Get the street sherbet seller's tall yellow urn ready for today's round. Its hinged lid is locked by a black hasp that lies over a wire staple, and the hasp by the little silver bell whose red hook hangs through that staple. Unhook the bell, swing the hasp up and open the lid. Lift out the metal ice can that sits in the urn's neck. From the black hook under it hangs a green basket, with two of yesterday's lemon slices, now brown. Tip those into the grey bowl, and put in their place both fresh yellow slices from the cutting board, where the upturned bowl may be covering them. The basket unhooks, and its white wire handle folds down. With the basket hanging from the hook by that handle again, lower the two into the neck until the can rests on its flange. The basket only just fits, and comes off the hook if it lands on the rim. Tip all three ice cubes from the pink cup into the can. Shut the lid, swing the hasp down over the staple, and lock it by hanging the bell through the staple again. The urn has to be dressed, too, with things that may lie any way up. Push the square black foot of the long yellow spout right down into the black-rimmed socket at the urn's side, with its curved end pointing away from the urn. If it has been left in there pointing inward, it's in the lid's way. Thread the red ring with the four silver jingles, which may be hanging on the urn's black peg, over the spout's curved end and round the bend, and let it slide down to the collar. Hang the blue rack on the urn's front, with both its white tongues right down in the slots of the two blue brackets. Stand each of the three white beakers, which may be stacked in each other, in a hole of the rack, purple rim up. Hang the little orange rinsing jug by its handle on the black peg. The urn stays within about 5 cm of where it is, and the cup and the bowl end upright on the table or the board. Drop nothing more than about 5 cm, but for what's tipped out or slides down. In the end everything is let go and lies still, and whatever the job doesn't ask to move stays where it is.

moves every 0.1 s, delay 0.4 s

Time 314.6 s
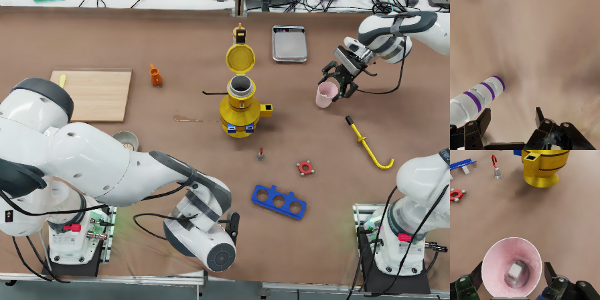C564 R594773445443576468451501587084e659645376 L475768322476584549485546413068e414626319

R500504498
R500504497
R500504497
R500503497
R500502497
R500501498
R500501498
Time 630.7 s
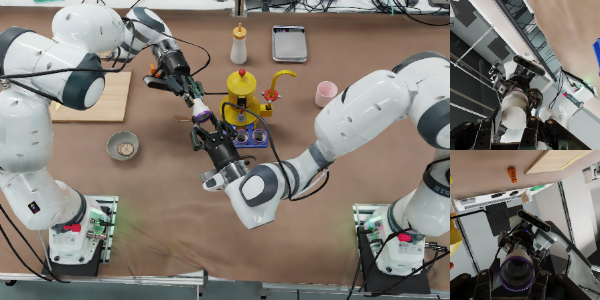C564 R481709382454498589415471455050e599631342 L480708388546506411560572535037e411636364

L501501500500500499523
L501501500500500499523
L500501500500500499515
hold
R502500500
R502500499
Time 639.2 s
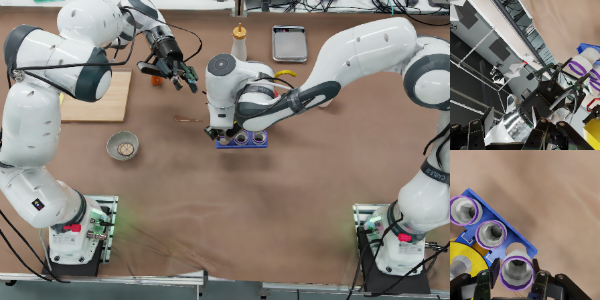C564 R497750388501600501428501431050e608640366 L473707401545505411561571535060e411642372

R505501498
R505501498
R505501498
R505501498
R505501498
R505501498
R505501498
R505501498
R505501498
R505501498
R505501498
R505501498
R505501498
R505501498
R505501498
R505501498
R505501498
R505501498
R505501498
R505501498
R505501498
R505501498
R505501498
R505501498
R506502498502500499490
R506502497
R506502497
R506502498
R506502498
R506502498
R506502498
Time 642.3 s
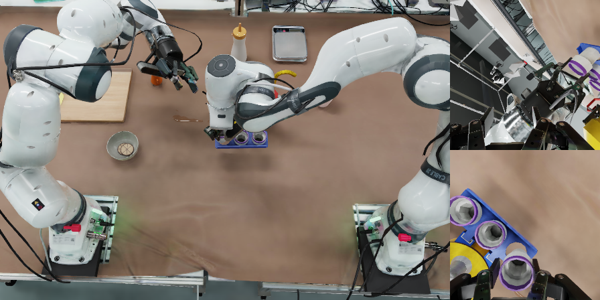C564 R497750388501600502428502431050e608640366 L473707401545505411561571535060e411642372

R506502498
R506501498
R506502498
R506501498
R506502498
R506502498
R506502498
R506501498
R506501498
R506501498
R506502498
R506501498
R506502498
R506502498
R506501498
R506501498
R506502498
R506502498
R506501498
R506501498
R506501498
R506501498
R506501498
R506501498
R506501498
R506501498
R506501498
R506501498
R506501498
R506502498502500500490
R506502497
R506502497
R506501497
R506501498
R506501498
R506501498
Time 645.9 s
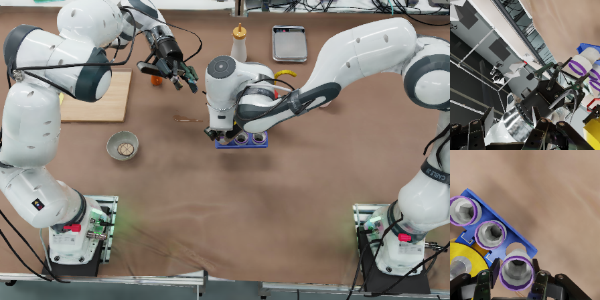C564 R497750388500600503427502431050e608640366 L473707401545505411561571535060e411642372

R506501498
R506501498
R506501498
R506501498
R506501498
R506501498
R506501498
R506501498
R506501498
R506501498
R506501498
R506501498
R506501498
R506501498
R506501498
R506501498
R506501498
R506501498
R506501498
R506501498
R506501498
R506501498
R506501498
R506501498
R506501498
R506501498
R506501498
R506501498
R506501498
R506503498
R506505498
R506507498
R506509498
R506513498
R506517499
R506520499
R506520499
R506523499
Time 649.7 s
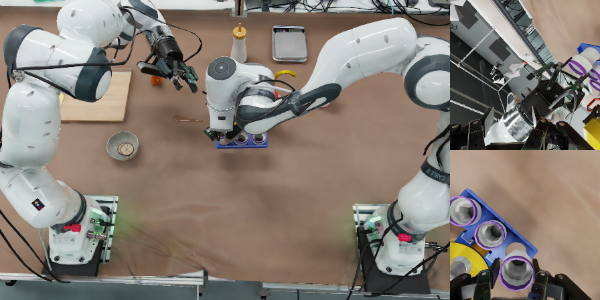C564 R497750388500600504427503431050e608640366 L473707401545505411561572535060e411642372

R506526500
R506529500
R506532500
R506532500
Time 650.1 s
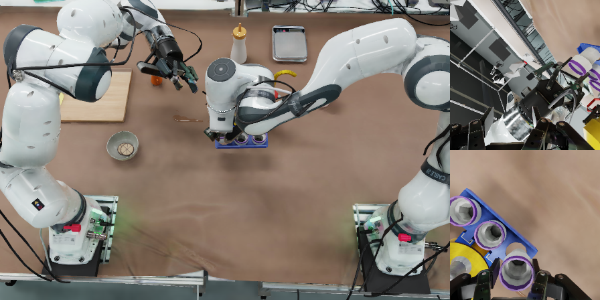C564 R497750388500600505427504431050e608640366 L473707401545505411561572535060e411642372

R507532500
R507532500
R507532500
R507532500
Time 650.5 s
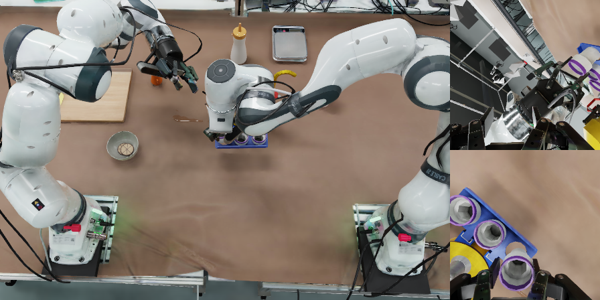C564 R496750388500600506427504432050e608640365 L473707401545505411561572535060e411642372

R507532500
R507532500
R507532500
R507532500
R507528499
R507524499
R508520499
R508516498
R508512498
R508508498
R508504498
R508500497
R508500497
R508500497
R508500497
R508500497
R508500497
R508500497
R508500497
R508500497
R508500497
R508500497
R508500497
R508500497
R508500497
R508500497
R508500497
R508500497
R508500497
R508500497
R508500497
R508500497
R508500497
R508500497
R508500497
R508500497
R508500497
R508500497
R508500497
R508500497
R508500497
R508500497
R508500497
R508500497
R508500497
R508500497
R508500497
R508500497
R508500497
R508500497
R508500497
R508500497
R508500497
R508500497
R508500497
R508500497
R508500497
R508500497
R508500497
R508500497
R508500497
R508500497
R508500497
R508500497
R508500497
R508500497
R508500497
R508500497
R508500497
R508500497
R508500497
R508500497
R508500497
R508500497
R508500497
R508500497
R508500497
R508500497
R508500497
R508500497
R508500497
R508500497
R508500497499500500490
R508500497
R508500497
R508500497
R508500497
R508500497
R508500497
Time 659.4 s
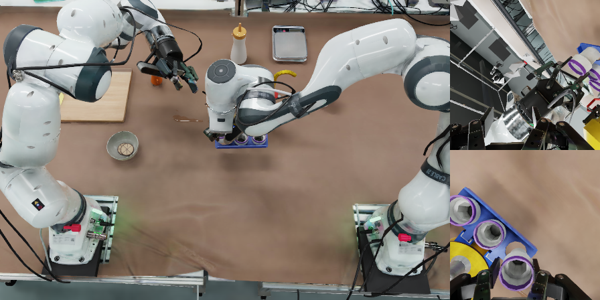C564 R496750388500600506427504432050e608639365 L473707401545505411560572535060e411642372

R508500497
R508500497
R508500497
R508500497
R508500497
R508500497
R508500497
R508500497
R508500497
R508500497
R508500497
R508500497
R508500497
R508500497
R508500497
R508500497
R508500497
R508500497
R508500497
R508500497
R508500497
R508500497
R508500497
R508500497
R508500497
R508500497
R508500497
R508500497
R508500497
R508501497
R508503497
R508505497
R508507498
R508512498
R508516498
R508519498
R508519498
R508522498
R508525499
R508528499
R508531499
R508531499
R508531499
R508531499
R508531499
R508531499
R508531499
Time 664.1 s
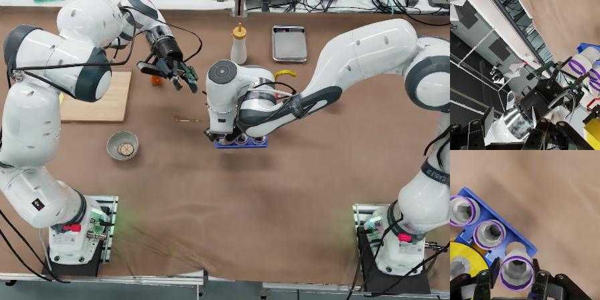C564 R496750388499600506427504432050e608639365 L473707401545505411561571535060e411642372

R508531499
R508531499
R508531499
R508523499
R508514498
R508506498
R508498497
R509490497
R509481496
R509482496
R509482497
R510485498
R510488498499499497490
R510489498499499497490
R510489499499499497490
R509489499
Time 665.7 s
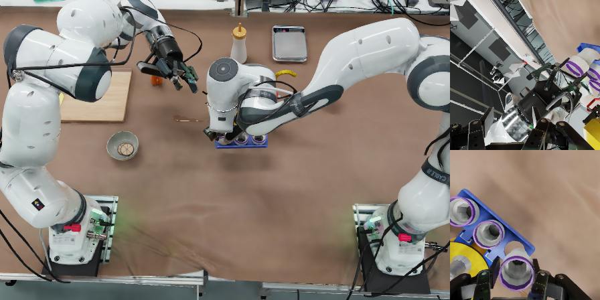C564 R496749387498600505426502432050e609638365 L473707401545505411561571535060e411642372

R508488499
R508488499
R508488499
R508488499
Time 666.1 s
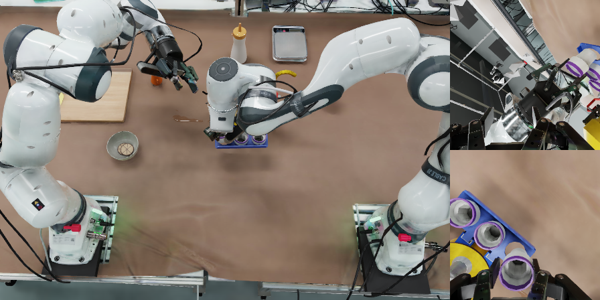C564 R496749387499600505426502433050e609638364 L473707401545505411561571535060e411642372

R508488499
R508488499
R506489500
R504492501
R502496501
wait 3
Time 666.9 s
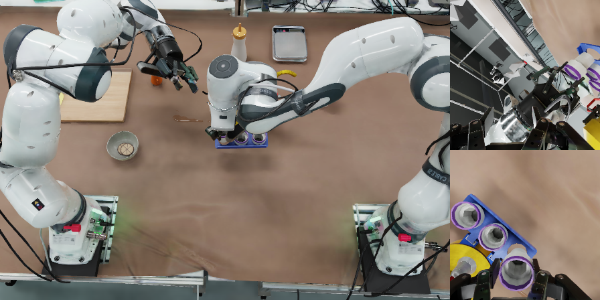C564 R498746387500600504427503432050e609637363 L473707401545505411561571535060e411642372

R500504500
R500507500
R500509500
R499512501
R498514502499500501490
R496515503
R494513502
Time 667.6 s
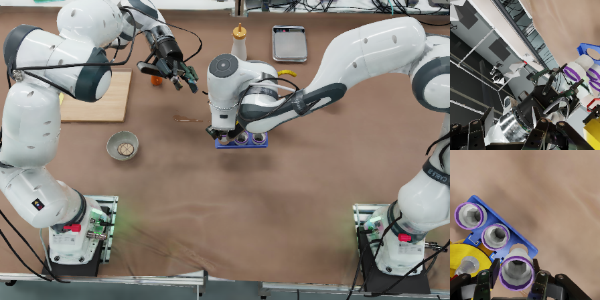C564 R499746387501600504427504432050e610637363 L473707401545505411561571535060e411642372

R492511501
R491510500
R491509500499500503490
R492509501
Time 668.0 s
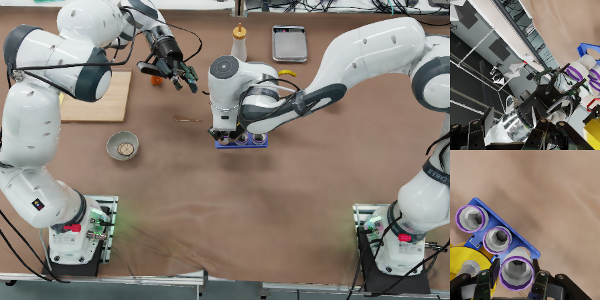C564 R500748387502600504427505432050e610637363 L473707401545505411561571535060e411642372

R494507501
R495505501
R496503501
R496502502
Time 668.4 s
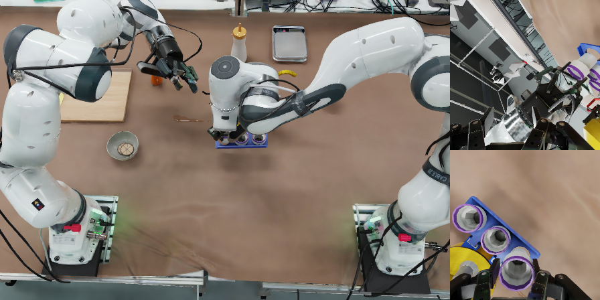C564 R500749387501600503427503432050e610637364 L473707401545505411561571535060e411642372

R496502502
R496502502
R496502502
R496502502
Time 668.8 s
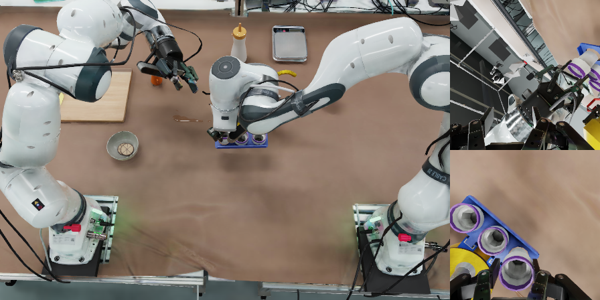C564 R499750387500600503427502432050e609638364 L473707401545505411561571535060e411642372

R497502502
R497502501
R497502501
R497501501
R497500501
R498500501
R498500501
R498500501
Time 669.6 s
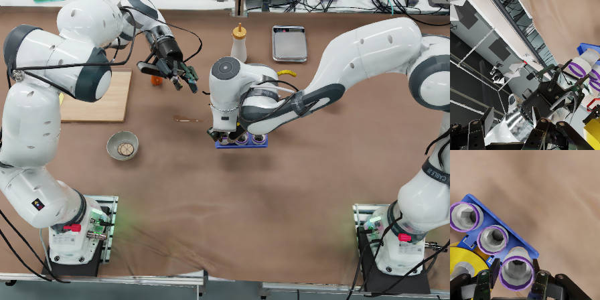C564 R499750387500600503427502432050e609638365 L473707401545505411561571535060e411642372

R498500501
R498500501
R498500501
R498500501
R498499500
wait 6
